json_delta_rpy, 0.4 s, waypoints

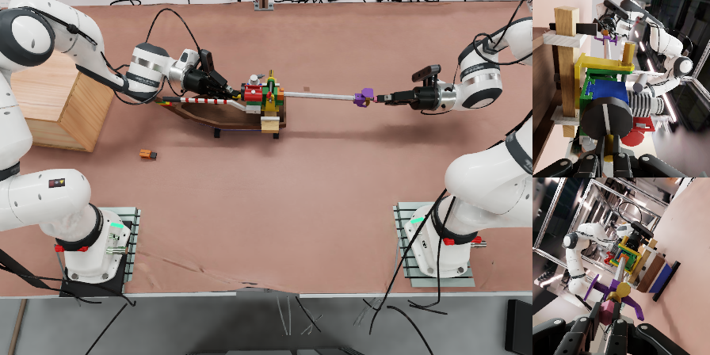R 390 -370 155, -2 100 3, 41 4 -91, 17. L 404 97 170, -46 -89 8, 16 1 99, 13. Camera -225 8 1027, 37 -1 -93, -2 -100 0

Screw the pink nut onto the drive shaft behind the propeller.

{"right": {"position": {"x": 2.6, "y": 2.0, "z": -3.6}, "rotation": {"roll": 0.1, "pitch": 0.1, "yaw": 0.4}, "grip": 0.00}, "left": {"position": {"x": -3.9, "y": -0.9, "z": 2.8}, "rotation": {"roll": -0.6, "pitch": 0.4, "yaw": -0.7}, "grip": 0.00}}
